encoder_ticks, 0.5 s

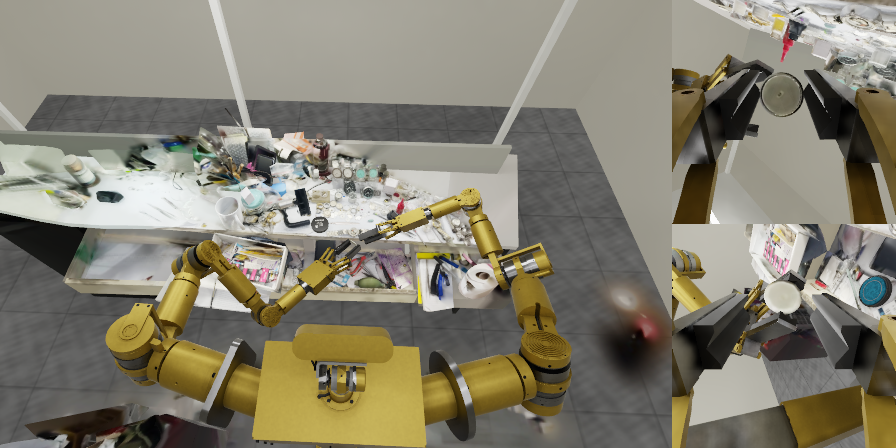R joints -37 62 64 -46 101 92 -9, 487 -70 305, -21 88 -42, 31 -35 -88, 48. L joints 16 76 49 -105 35 84 29, 472 -28 277, 75 -66 -10, 60 73 -33, 35. Camera -154 2 1414, 53 2 -85, 4 -100 0
1630,2751,2773,1525,3202,3099,1941,48,2226,2911,2606,850,2447,2999,2382,35

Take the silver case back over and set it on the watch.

1630,2751,2773,1525,3202,3099,1941,50,2172,2887,2745,937,2652,2957,2417,0
